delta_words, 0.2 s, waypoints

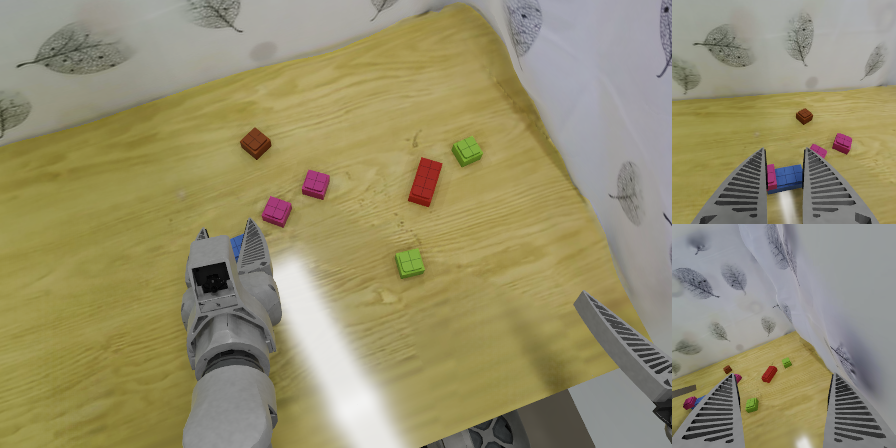R 299 611 154, -29 39 87, 93 32 16, 119. L -134 738 268, -16 61 78, 98 -2 22, 49. Camera 831, 0 93 36, 100 0 0

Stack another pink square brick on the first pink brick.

R close 1 L right 31 down 6 away 39 cw 23 tipleft 1 open 1
